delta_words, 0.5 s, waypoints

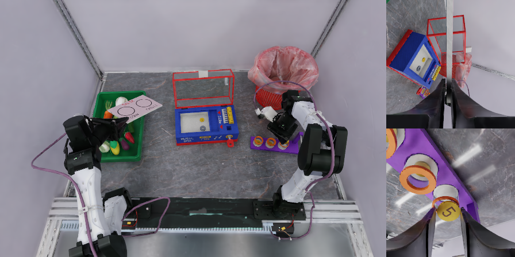R 373 889 446, -4 100 4, 63 0 78, 31. L -267 680 425, 23 42 88, 11 -91 40, 6. Camera 949, -2 87 49, 100 3 0

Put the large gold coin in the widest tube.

R right 1 up 3 near 5 tipaway 0 close 7 L right 0 close 6
